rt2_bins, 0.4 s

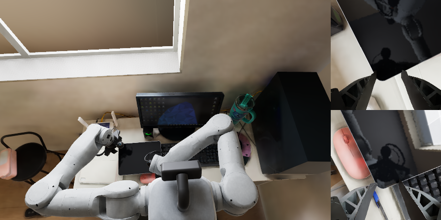R 184 68 66, 16 3 -99, 91 -39 14, 44. L 319 309 83, 6 -15 -99, -90 41 -12, 46. Camera -48 47 1176, 48 -2 -88, -5 -100 -1

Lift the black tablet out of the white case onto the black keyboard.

0 127 82 117 123 126 130 131 123 83 119 129 125 130 129
